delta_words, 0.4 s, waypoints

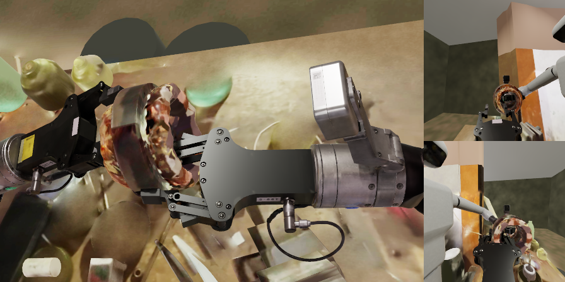R -193 417 206, -95 -31 -1, -1 0 100, 24. L -255 431 288, 95 -30 2, 2 0 -100, 47. Camera 715, -29 83 47, 95 33 0

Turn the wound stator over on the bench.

R close 24 L right 40 up 15 near 1 tipaway 0 close 1
